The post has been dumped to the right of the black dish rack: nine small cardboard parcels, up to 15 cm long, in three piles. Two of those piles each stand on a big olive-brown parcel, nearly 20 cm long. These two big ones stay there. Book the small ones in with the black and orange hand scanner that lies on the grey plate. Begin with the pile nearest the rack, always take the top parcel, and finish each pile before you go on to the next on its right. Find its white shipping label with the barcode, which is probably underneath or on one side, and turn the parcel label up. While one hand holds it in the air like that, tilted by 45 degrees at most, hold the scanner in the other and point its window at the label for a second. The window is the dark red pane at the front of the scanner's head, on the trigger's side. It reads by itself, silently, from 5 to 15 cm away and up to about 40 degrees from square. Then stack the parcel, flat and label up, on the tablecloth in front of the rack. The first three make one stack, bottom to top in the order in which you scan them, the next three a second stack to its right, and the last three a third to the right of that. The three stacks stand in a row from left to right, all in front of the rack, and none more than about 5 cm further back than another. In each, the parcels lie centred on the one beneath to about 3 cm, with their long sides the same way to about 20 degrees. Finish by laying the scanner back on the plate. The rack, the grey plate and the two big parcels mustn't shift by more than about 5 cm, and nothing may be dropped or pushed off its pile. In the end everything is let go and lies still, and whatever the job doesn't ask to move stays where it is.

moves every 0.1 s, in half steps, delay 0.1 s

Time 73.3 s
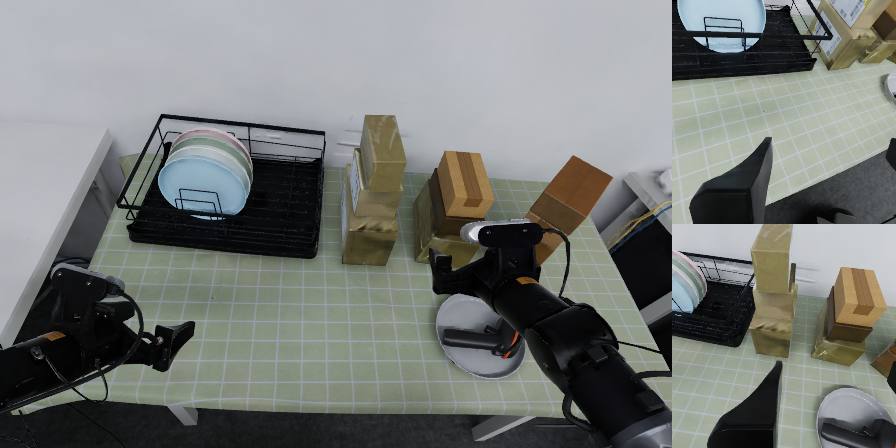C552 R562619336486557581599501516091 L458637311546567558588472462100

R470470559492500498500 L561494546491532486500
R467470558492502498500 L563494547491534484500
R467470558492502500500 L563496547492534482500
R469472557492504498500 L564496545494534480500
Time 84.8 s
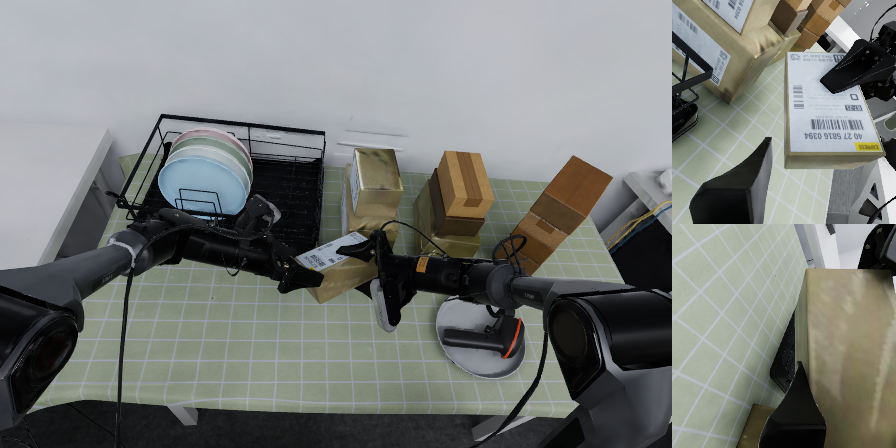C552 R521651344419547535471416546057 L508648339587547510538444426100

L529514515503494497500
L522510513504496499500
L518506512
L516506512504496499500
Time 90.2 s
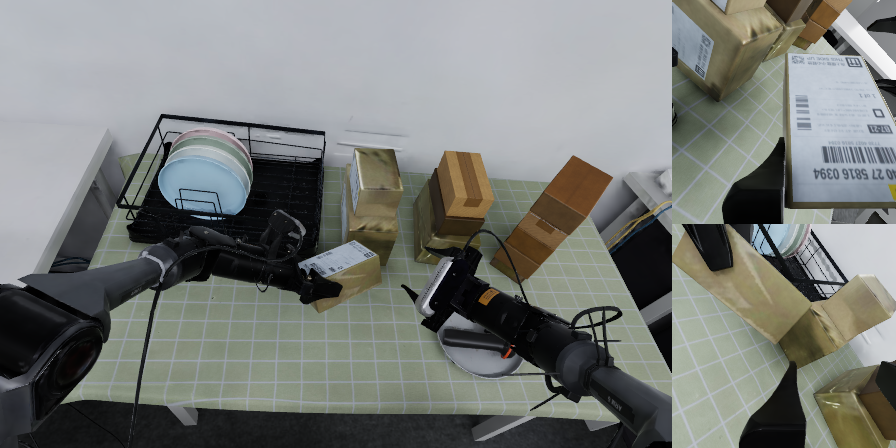C552 R554643340453553571554454570071 L515654336585552512543447427076

R533508499479546522500 L501518478497498514490
R533508499479546522500 L499518477499498512490
R533508497479546522500 L499518477499500512490
R532512495479546522500 L499518477499500512490
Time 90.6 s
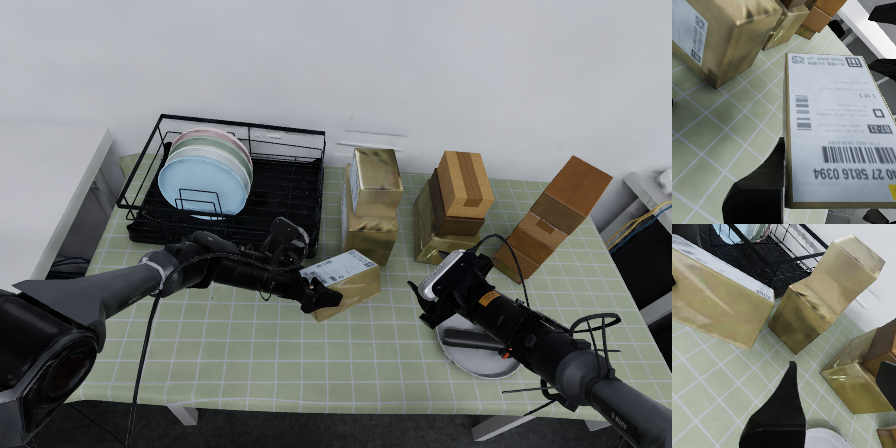C552 R559645340467558575576470558071 L515655332581557512547448428076

R532512495479546522500 L501518478499500512490
R532510495481546522500 L499518477499498512490
R532510495481546520500 L499518477499498512490
R531508497481546520500 L498518479499498512490
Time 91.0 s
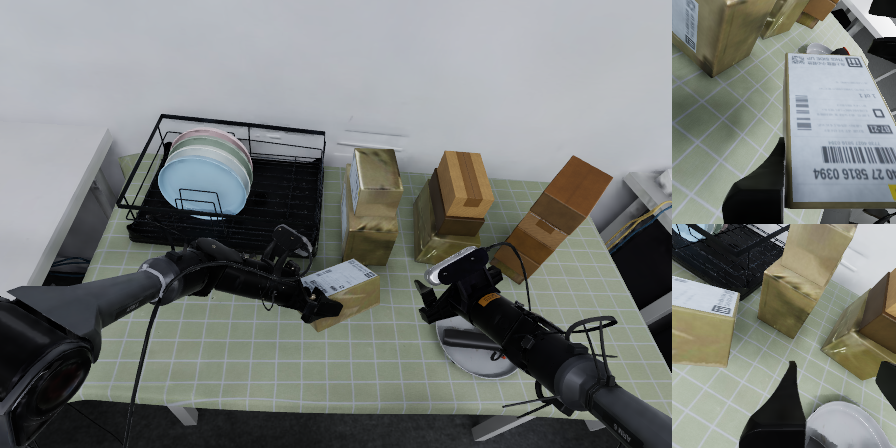C552 R564647339479564574590484540071 L515657328578561511549450429076

R531506499483546521500 L498516479499498512490
R529504498483546521500 L498518479499498512490
R527504498485546521500 L498518479499498512490
R528504496485548521500 L498518479501500513490
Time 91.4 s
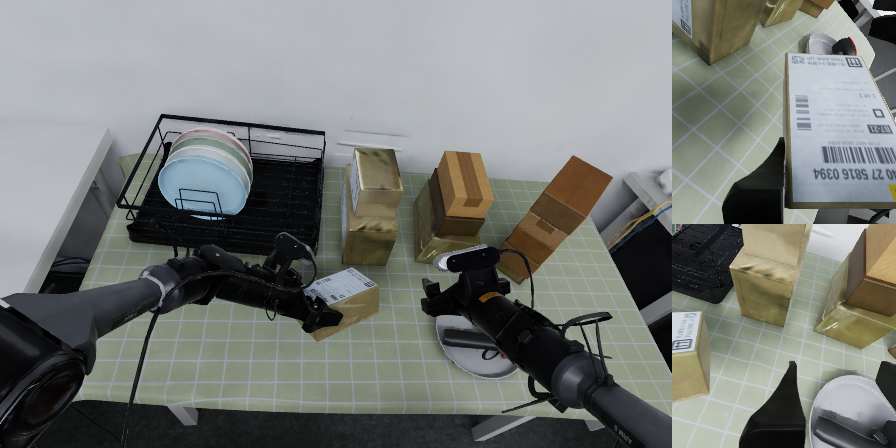C552 R568649338490569571598497517071 L515658324575565511552452429076

R528506496485548519500 L498518479501500513490
R528508494484548519500 L498516479501498513490
R526510494484546517500 L497516479500498510490
R524512493482544515500 L497516479500498510490
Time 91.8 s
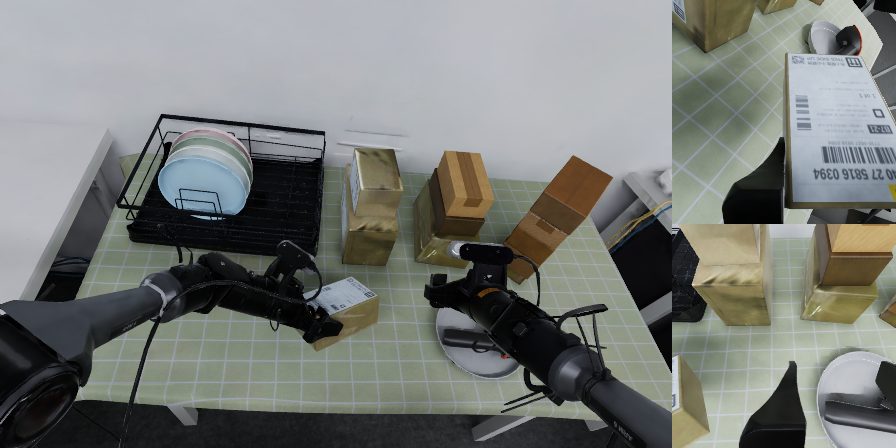C552 R572650338499574568600506495071 L515659321572568511554454430076

R525514491482546516500 L497518479502498511490
R525514491482548516500 L498518479501498513490
R523516489484548517500 L498518479501498513490
R521516488484548517500 L496518481502498511490
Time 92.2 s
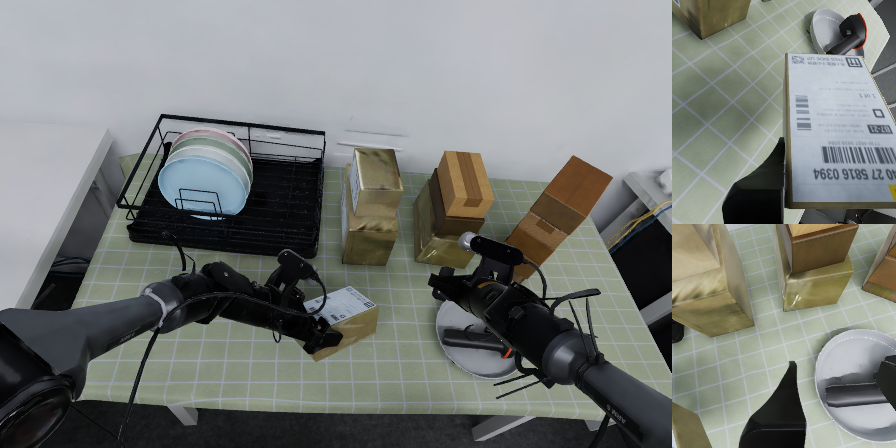C552 R576652336510580559593514466071 L515661317569572510557456430076

R519516488484548517500 L496518481502498511490
R519516488484548517500 L496516481502498511490
R518516485484548515500 L496516481502500511490
R518516485484548515500 L496516481502500511490
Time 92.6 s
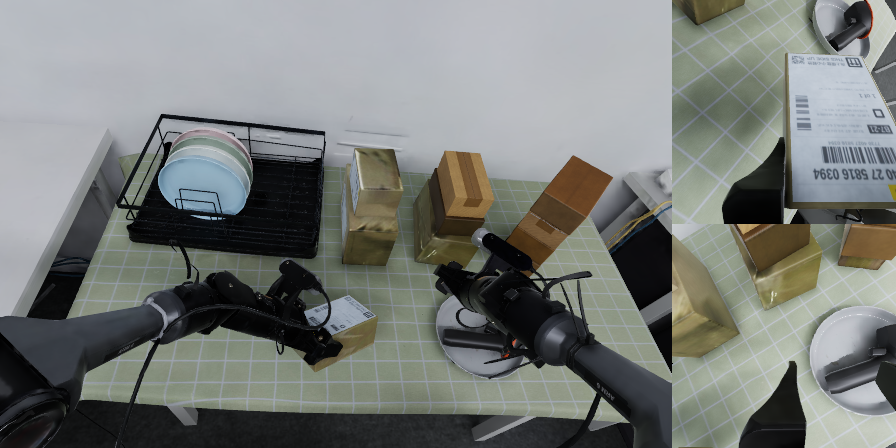C552 R578654335515585550582517445071 L515663314566574510558458430076

R518516485482548515500 L496516483502498511490
R518516485482548515500 L496518483502498511490
R518516484483550513500 L496516483504498509490
R520516482483550513500 L496516483504498509490
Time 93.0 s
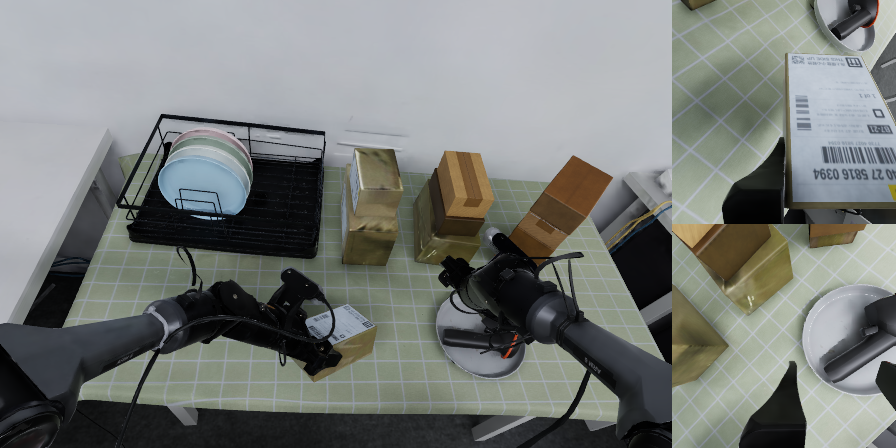C552 R580656334520590539564518426071 L514664310563577510560460431076

R520516482485550513500 L496516483504498509490
R518516484485550513500 L497514485502498509490
R516516483485550513500 L497514487502498509490
R516518483483550513500 L497514487502498509490
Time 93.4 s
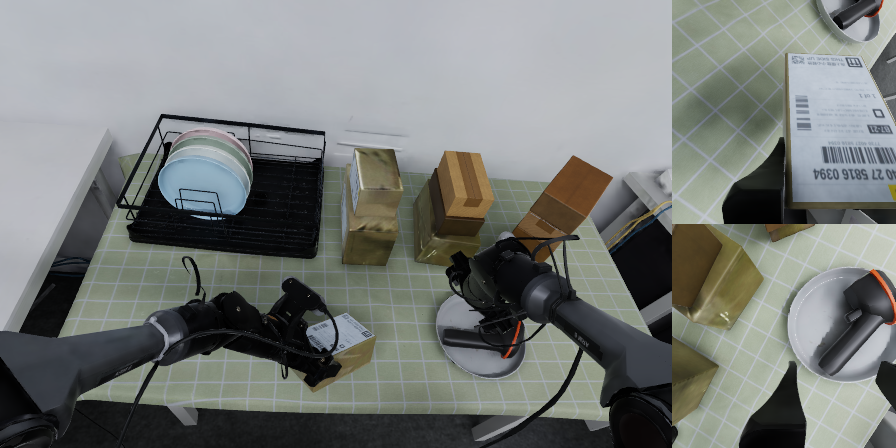C552 R582658332522594525538515409071 L514666306560579509561461431076

R516518481483550513500 L494514488504500509490
R516518481483550513500 L494514488505500507490
R515520481483552511500 L496512491505500507490
R515520481483550511500 L496512491505498507490
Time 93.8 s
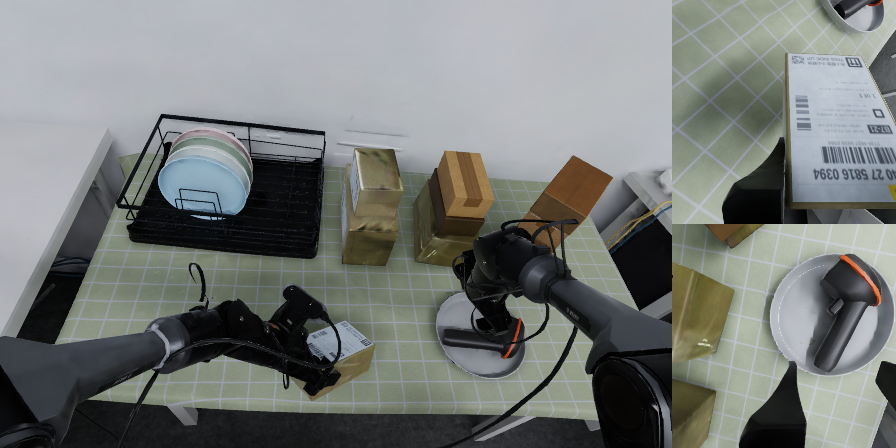C552 R584661331521597513516510402071 L514667304558581509562463431076

R513524480483550513500 L497508495503498505490
R512526482485550513500 L498508500
R509528486488538510500 L497506503
R507526487492524507500 L497506503
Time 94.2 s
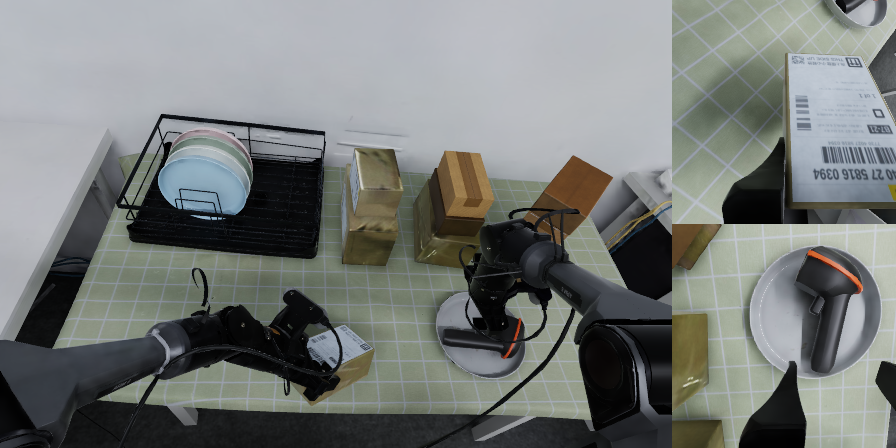C552 R586665329517599501489503401071 L514667303557581509563464431076

R507522489493512503500 L499506504
R506520491496508501500 L499506504
R506522491496508501500 L500504502
R506522493498508502500 L498504502
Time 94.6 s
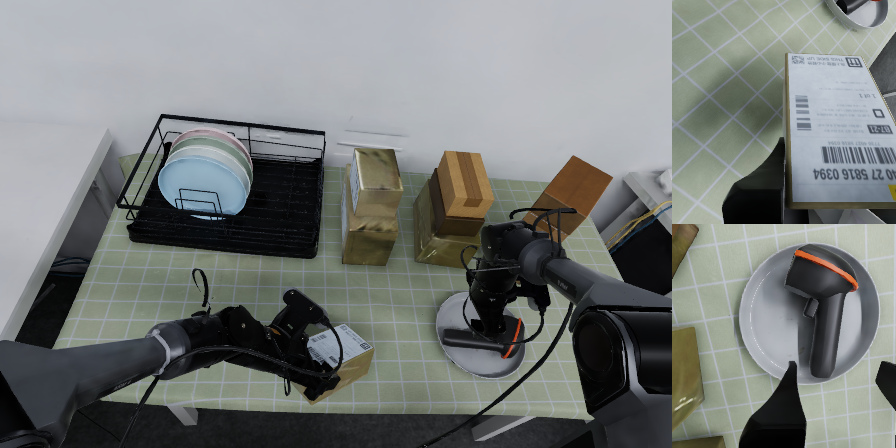C552 R587668329517599498485501401071 L514667304557581511563465431076

R504520491498506502500 L498504500
R504514491
R504510493
R504506493
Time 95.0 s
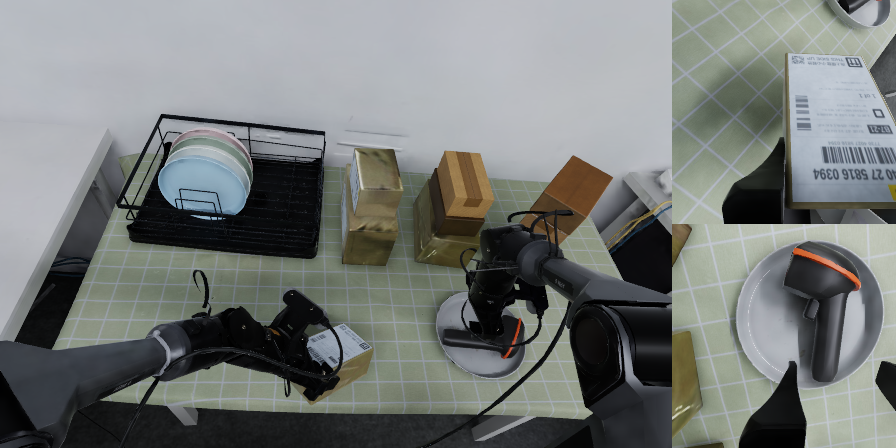C552 R587669328516599498484501401071 L513668304557582511563465431076

R502506492
R502506492
R502506492
R501504494
R501502496
hold
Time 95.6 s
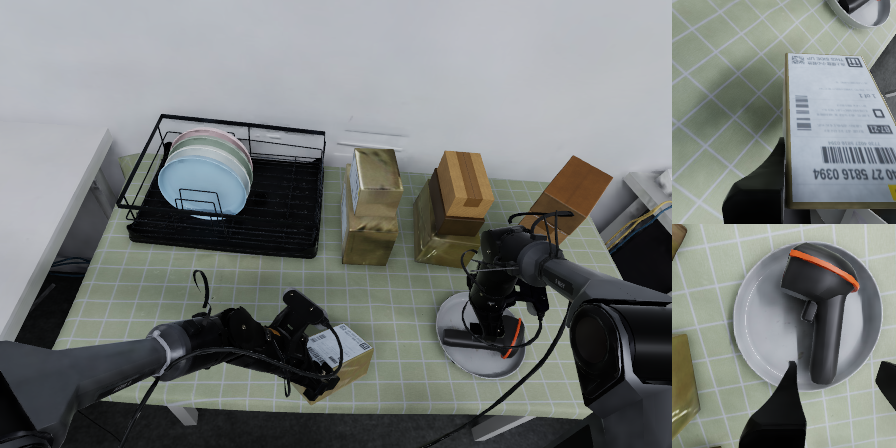C552 R588670328516599497483500401071 L513668304557582511563465431076

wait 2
R507508497501506513500
R515514497505510526500
R517524498506510530500
R513532499506508528500
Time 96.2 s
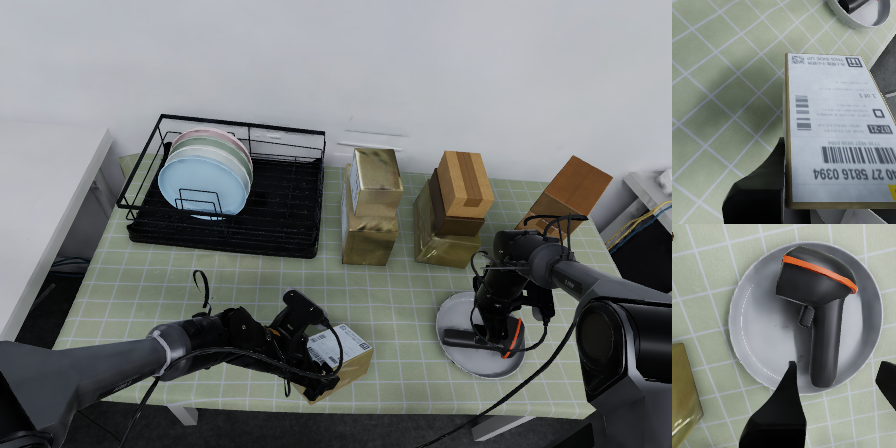C552 R590672327504600498476499403071 L513668304557582511563465431076

R506544501504502517500
R503554505503498507500
R499556504
R501554506
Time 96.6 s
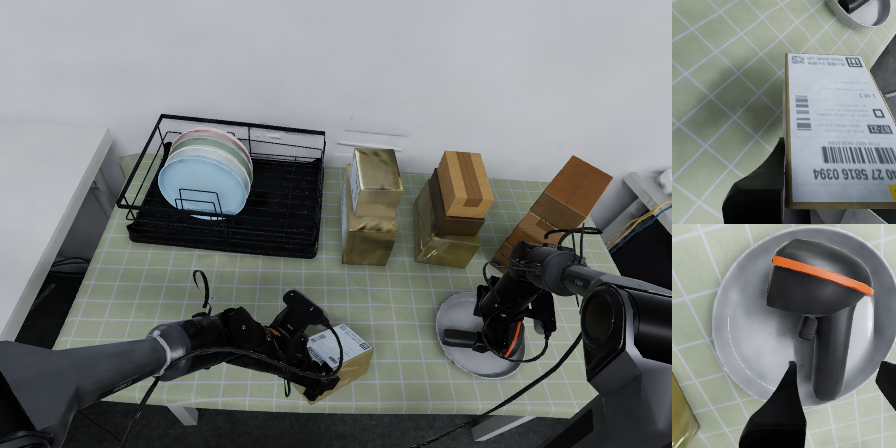C552 R591680326499600498474498403071 L513668304557582511563465431076

R499546506
R499540506
R499524504
R499510504
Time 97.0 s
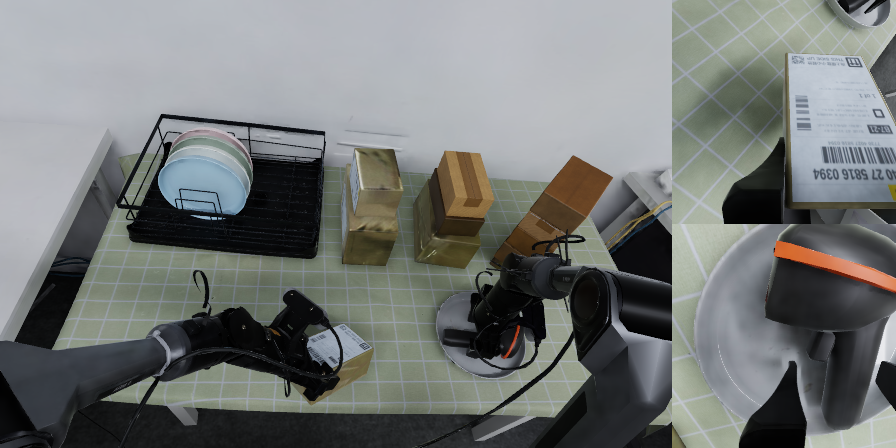C552 R591687326499600499474499403071 L513668304557582511563465431076

R499502504502498500460
R497500503502498500460
R497500503502498500460
R500500502502496500460
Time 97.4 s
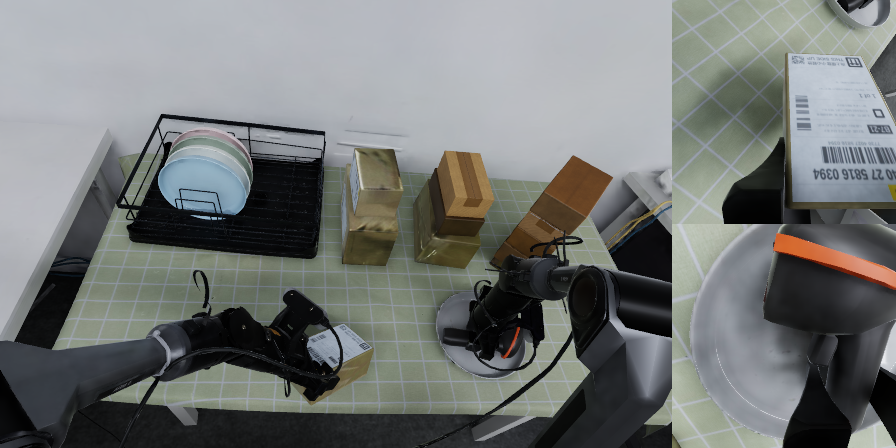C552 R591687327499600499474499403041 L513668304557582511563465431076

R498500500500496500460
R498500502500496500460
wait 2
R500484500
R500470500
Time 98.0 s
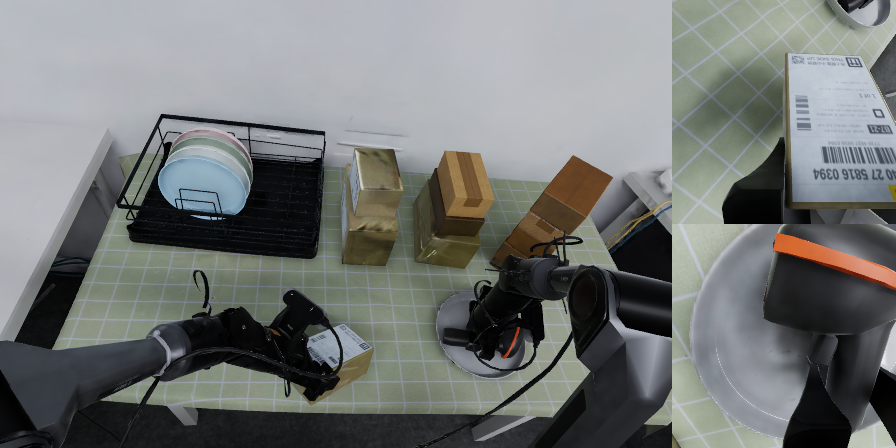C552 R591687326499600499476499403041 L513668304557582511563465431076

R499450504502496498490
R497434503502496498490
R492436508506482493490
R486444515507470489490
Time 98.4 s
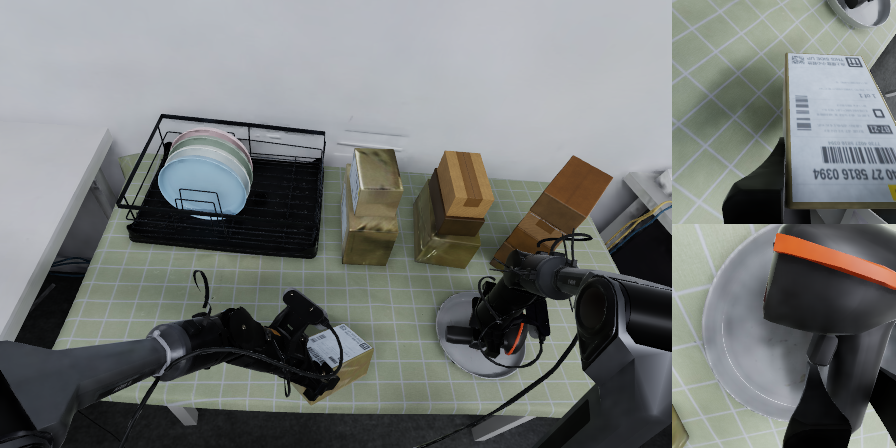C552 R590680326499600500480500402041 L513668304557582511563465431076

R484454517507460485490
R488458516508456483490
R490460516510454484490
R490462516510454484490
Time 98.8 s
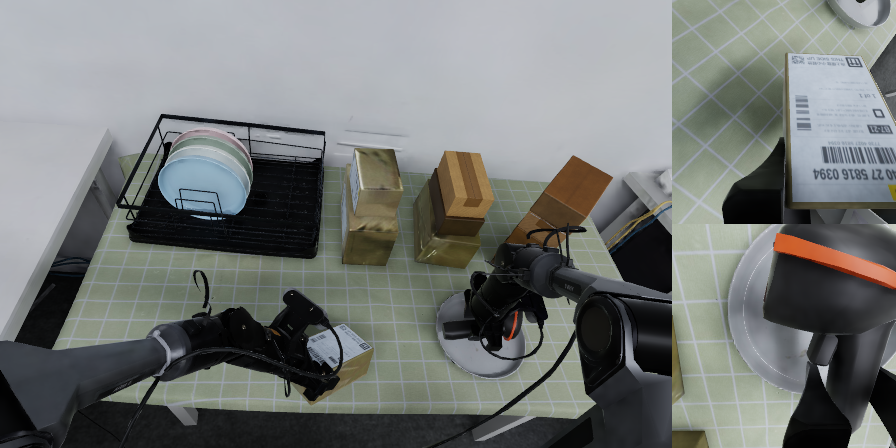C552 R587675329505600504504504400041 L513668304557582511563465431076

R489466514510454484490
R487468513510454482490
R486468515510454482490
R486468517510454482490
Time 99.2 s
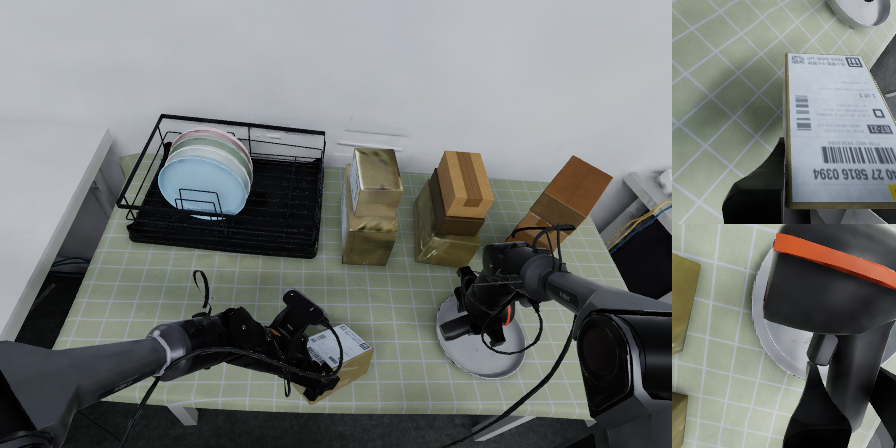C552 R584671329510599509531505405041 L513668304557582511563465431076

R487468522512452484490
R485468523514452485490
R485468523514454485490
R483468523514454483490
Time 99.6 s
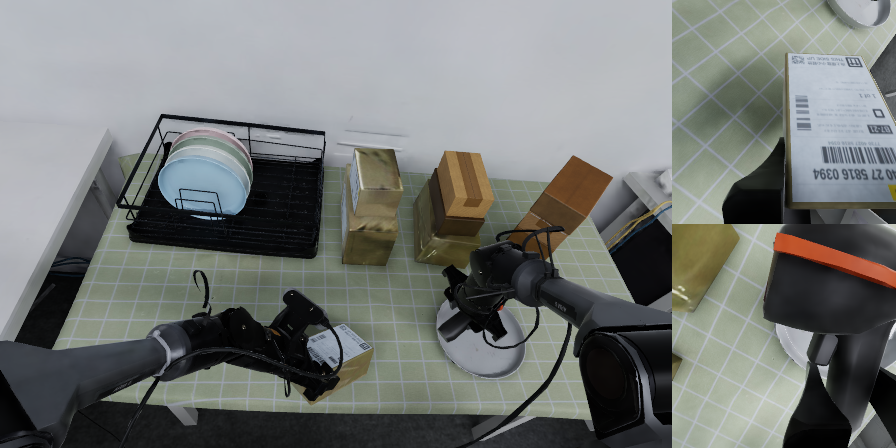C552 R580668331514598517559505419041 L513668304557582511563465431076

R483468523514454483490
R482468525516454483490
R482466525516454483490
R480466524516452485490
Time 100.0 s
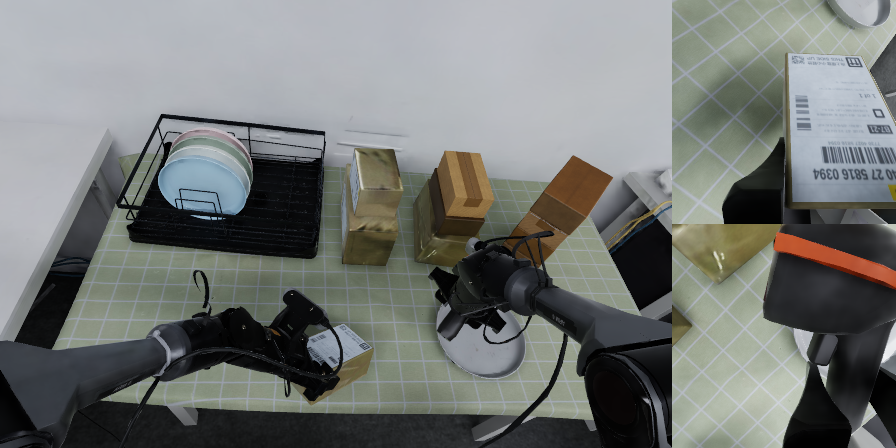C552 R577666333517596524576503435041 L513668304557582511563465431076

R480466526514452485490
R478466526516452485490
R476466525516454483490
R476464525516454483490
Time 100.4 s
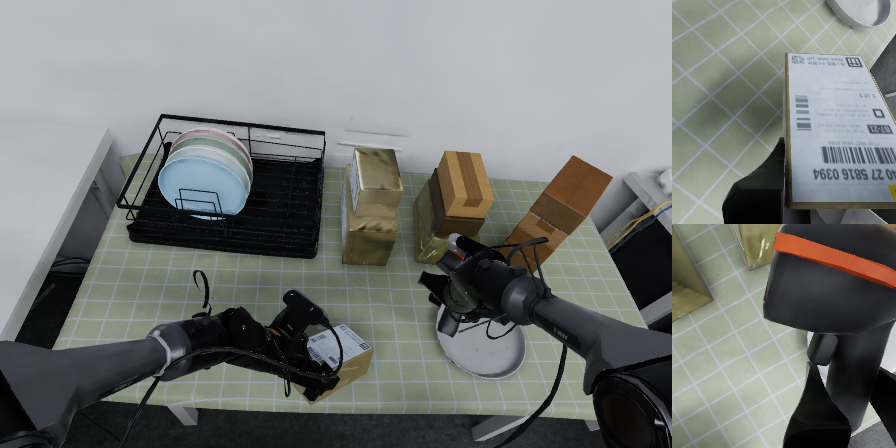C552 R573663335516593533592498461041 L513668304557582511563465431076

R485470521513468489490
R492476519512484494490
R497480516509494498490
R499482514508500500490
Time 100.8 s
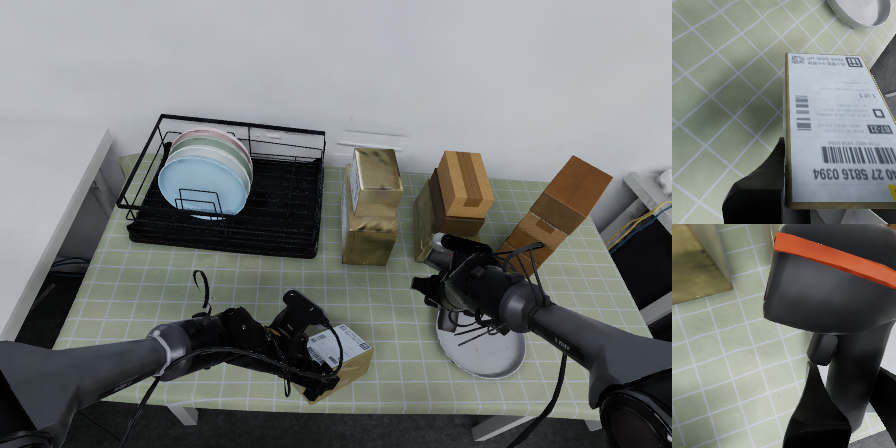C552 R572662336516592537596495471041 L513668304557582511563465431076

R499482512508500502490
R499482512508502502490
R497484512508500502490
R498488510506500501490
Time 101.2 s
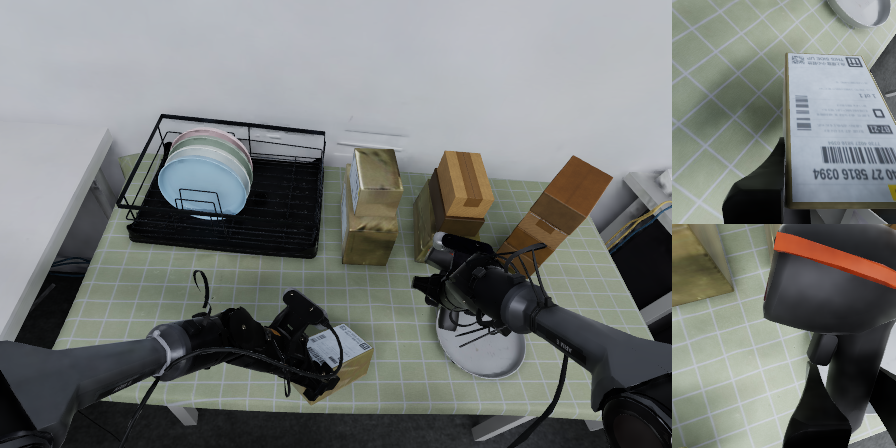C552 R572661336516591538596495471041 L513668304557582511563465431076

R498492508
R499494506
R499496504
hold
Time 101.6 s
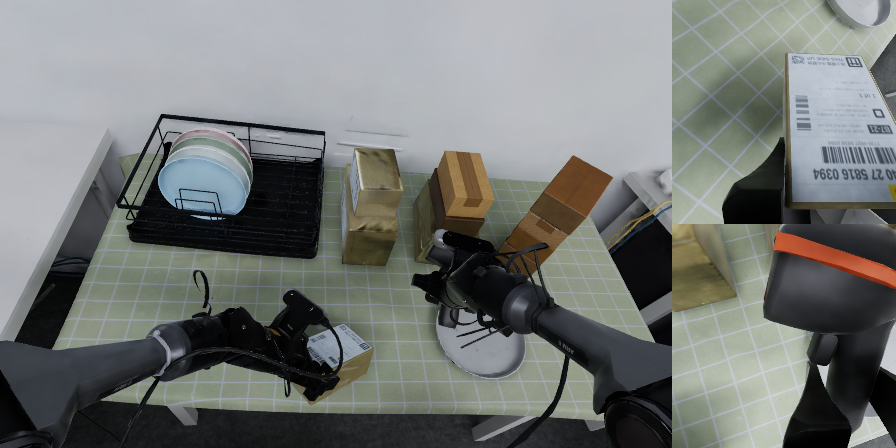C552 R572659337516590540596496471041 L513668304557582511563465431076

hold
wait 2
R491494504503486495490
R482488506505470489490
R477484509508458483490
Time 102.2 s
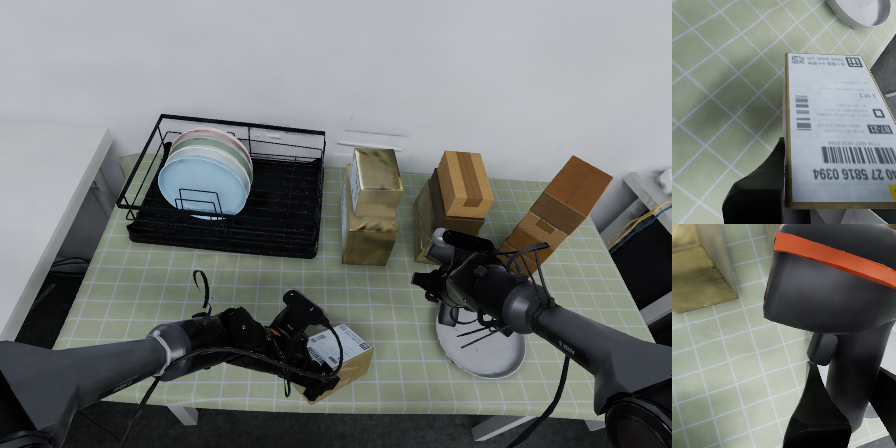C552 R571658338515589542597495476041 L513668304557582511563465431076

R475486509508452481490
R476488507506452481490
R474488505507452479490
R474488505507452479490
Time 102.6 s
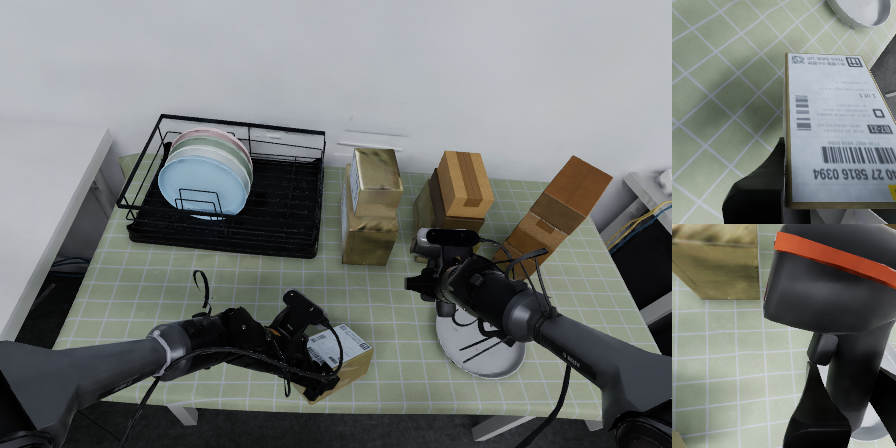C552 R566655340511586550599487501041 L513668304557582511563465431076

R474490505507452479490
R474490505509452479490
R472490504509454479490
R472488504509454479490
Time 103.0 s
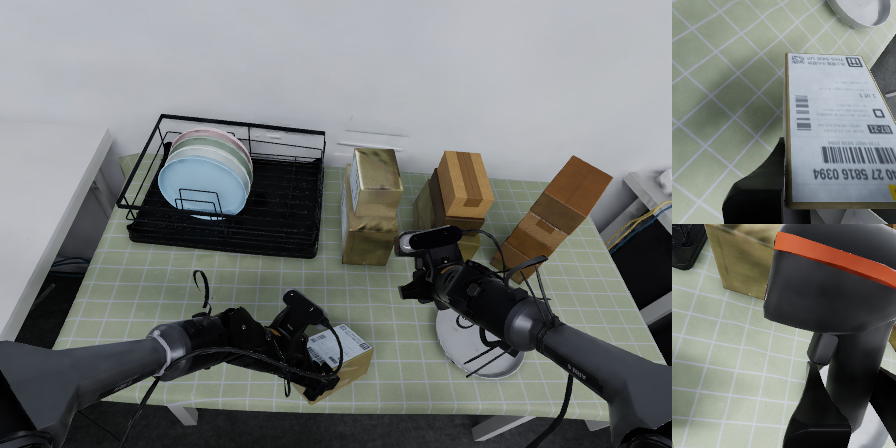C552 R562652342506582557594476525041 L513668304557582511563465431076

R472488504509454477490
R470488504509452477490
R470490504509454477490
R470490504511454478490
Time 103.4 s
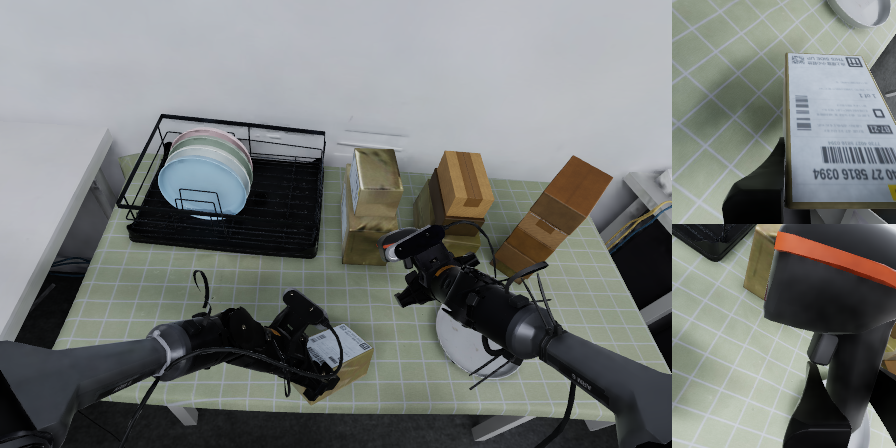C552 R557649343500578562581464546041 L513668304557582511563465431076

R469490503511454478490
R469490503511454478490
R469490503511454478490
R467490501511456478490
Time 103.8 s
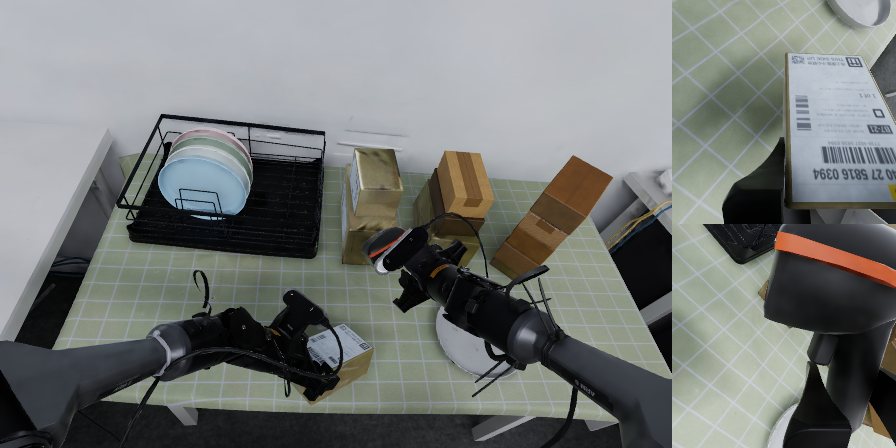C552 R552647345492574567562451561041 L513668304557582511563465431076

R467492501511456478490
R467492501513456478490
R467492501513456478490
R467492499513456478490
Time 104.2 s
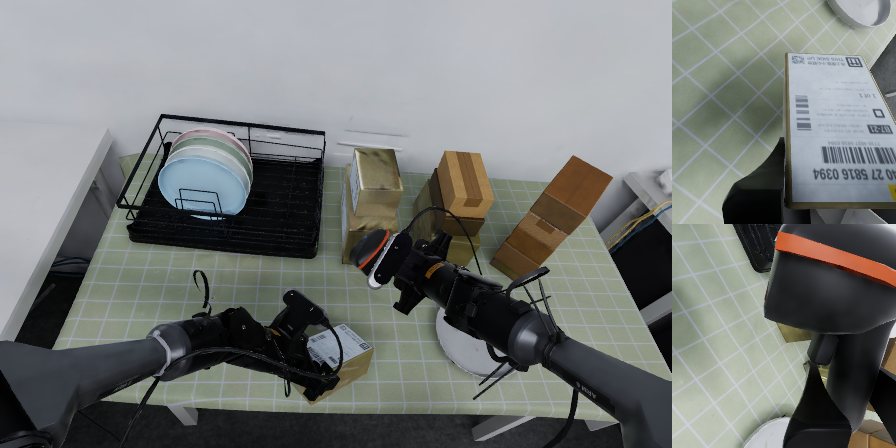C552 R547645346484570569539440570041 L513668304557582511563465431076

R467492499513456478490
R467492499515456479490
R467492501515458479490
R480496500509472486490
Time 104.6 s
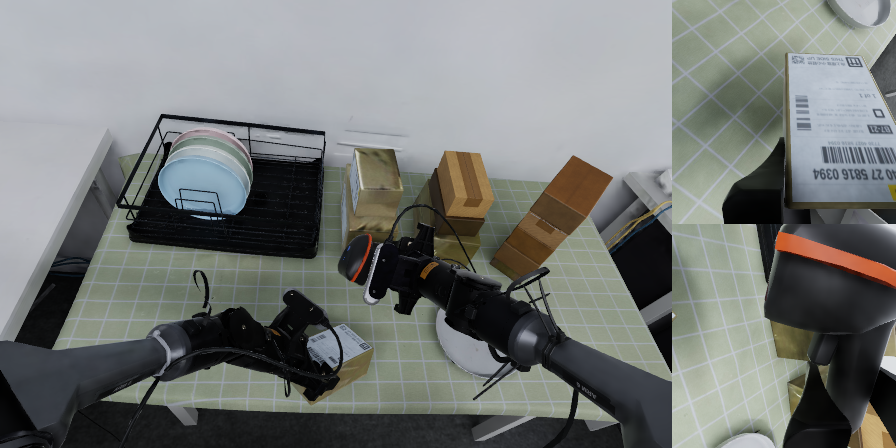C552 R541642346474567570513431571041 L513668304557582511563465431076

R484498500509476488490
R483498502508478490490
R483498502509478488490
R489500504506484491490
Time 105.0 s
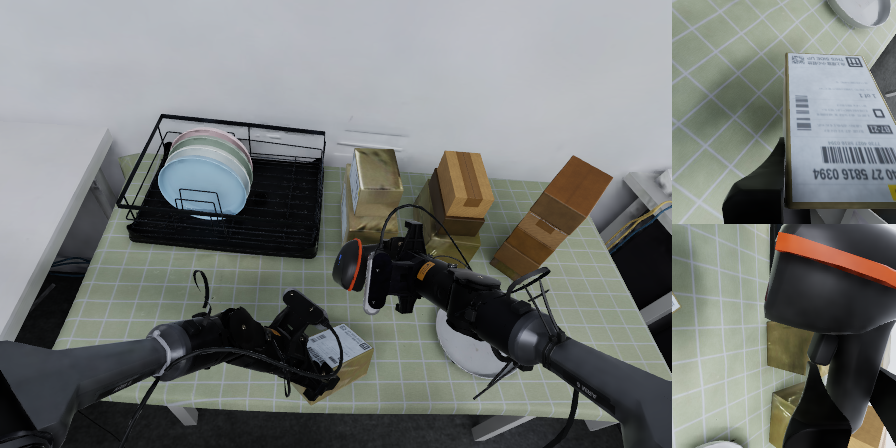C552 R537641346469565570498426568041 L513668304557582511563465431076

R489502504506484491490
R487502505506484491490
R485502505507480489490
R488502506506484491490
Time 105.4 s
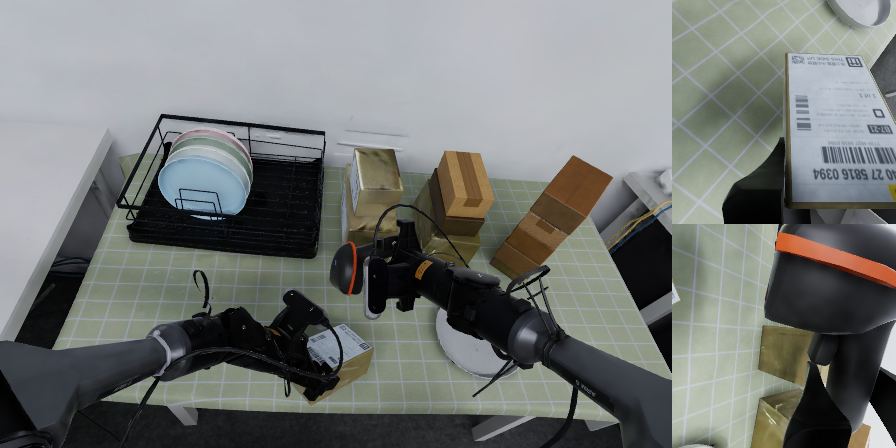C552 R535640346465563569487424564041 L513668304557582511563465431076

R495504503503490497490
R499506504
R502508502
R502508502
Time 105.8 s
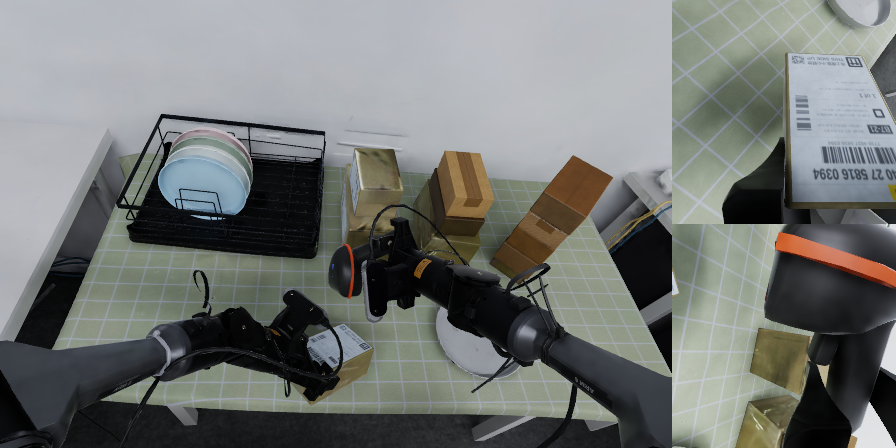C552 R534640346463563569481422560041 L513668304557582511563465431076

R503508503496504501490
R503508503496504501490
R502504502
hold
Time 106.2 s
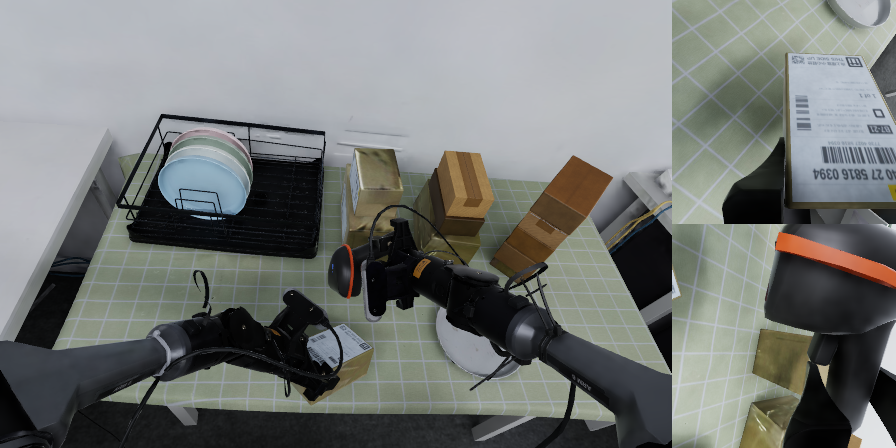C552 R534641346463563568483424562041 L513668304557582511563465431076

hold
hold
hold
hold
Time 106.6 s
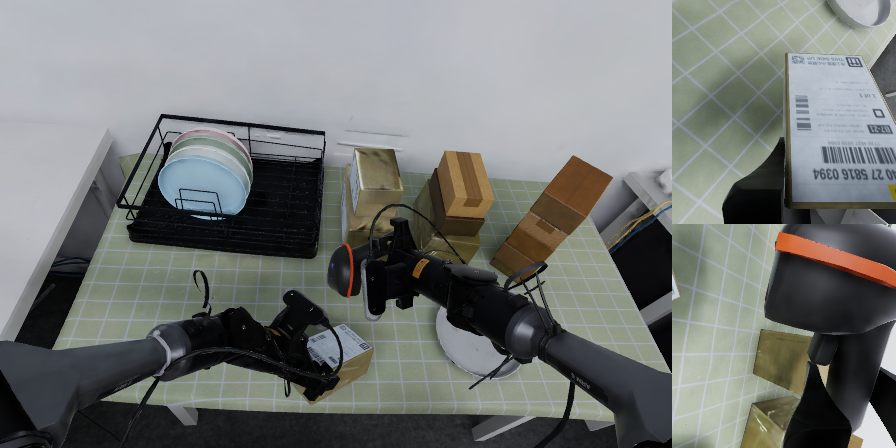C552 R534641346463563568483424562041 L513668304557582511563465431076

hold
hold
hold
hold
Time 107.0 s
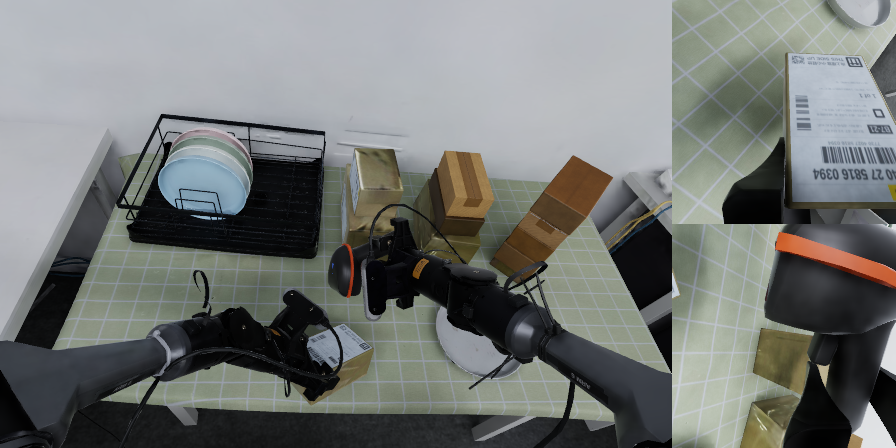C552 R534641347464564568483424562041 L513668304557582511563465431076

hold
R517510496495512503490 L480500508505492505490
R532520493491522504490 L459500518508486508490
R549530490485532505490 L441500526512480511490
R558536486480538508490 L433494532514478509490
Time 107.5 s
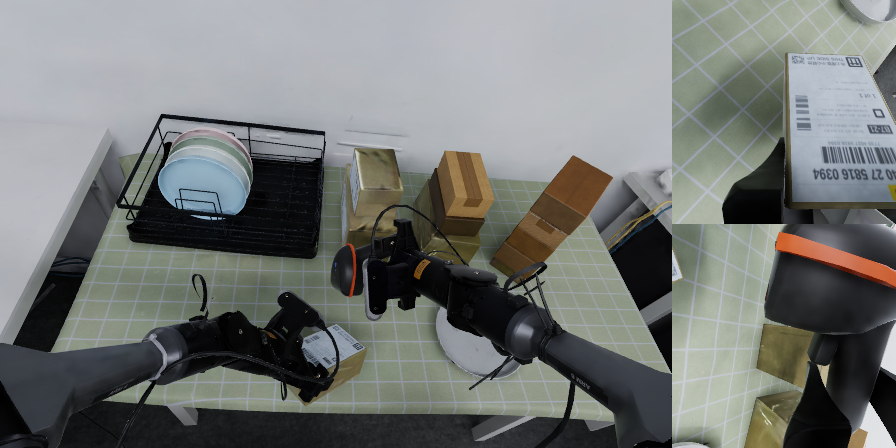C552 R539644346471567568490427567041 L507669304551584516569471433076

R561536485479540510490 L431492536516474510490
R563532483479542510490 L428492537516474510490
R562530481480540508490 L428492537517474508490
R562530481478540507490 L428492537519474508490
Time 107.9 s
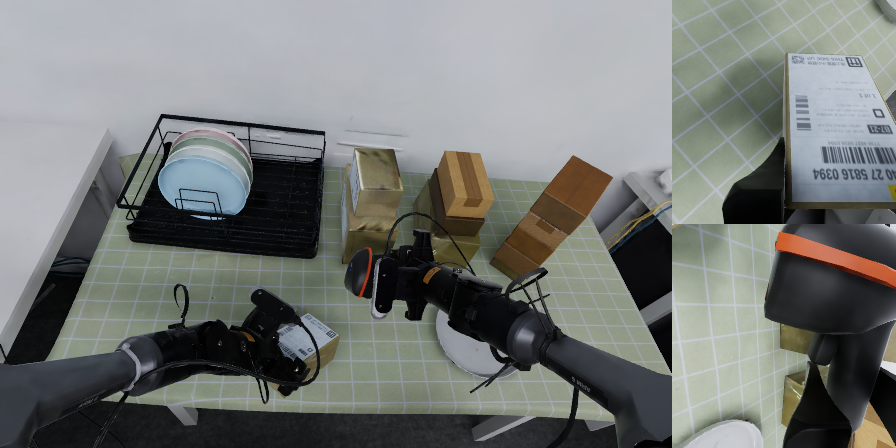C552 R548649344483573566509434575041 L496670309543586528578480441076

R562532479478540507490 L428492537519474506490
R560532479478540507490 L428492537519474506490
R560532479478538507490 L428492537520476504490
R558534478478536507490 L428492537520476504490
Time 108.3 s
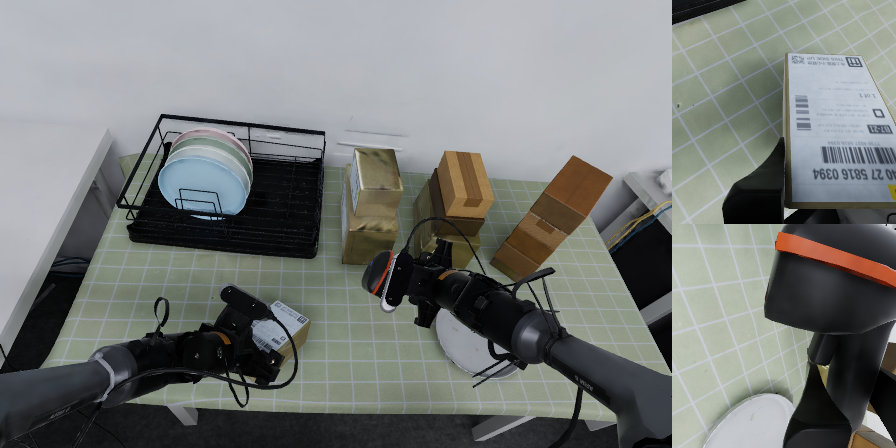C552 R557653342494579561526443578041 L486670312536585539585487449076

R558536478475538509490 L429492535520478504490
R556536478475538509490 L429490535520478504490
R556534478475538509490 L429492535520478502490
R556530480478536507490 L429492535518478500490
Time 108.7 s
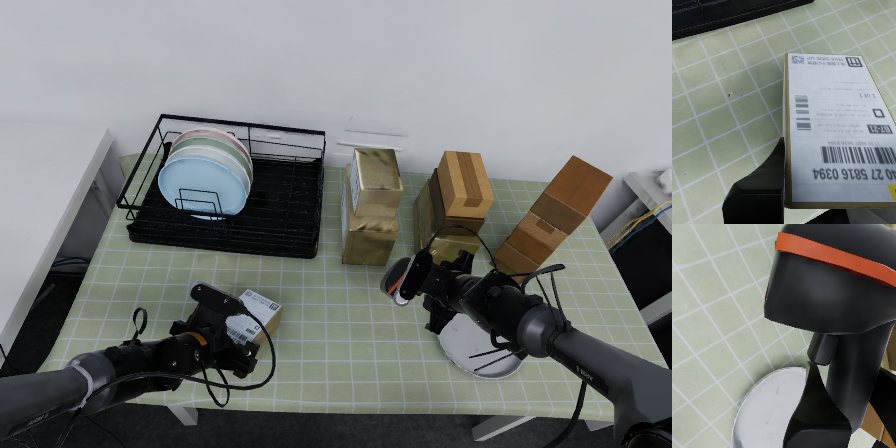C552 R567658339503587550545455577041 L475671316528583549591494459076

R553530481478536507490 L429492535518480500490
R553530481477536509490 L431490534520480500490
R553530481477536509490 L431490534521480498490
R554530479477536511490 L429490533521480498490
